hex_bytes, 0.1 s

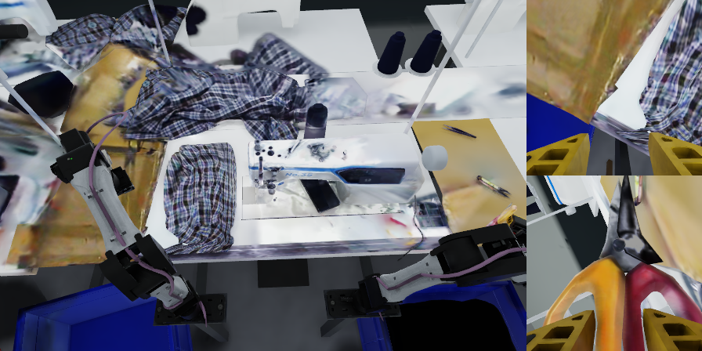R 678 836 375, 20 27 94, -34 92 -20, 31. L -413 716 419, -18 95 27, 85 0 53, 40. Camera 976, -2 84 55, 100 2 0

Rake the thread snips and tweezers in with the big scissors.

8027F680180C80B7FAFFF80080080080080080095F
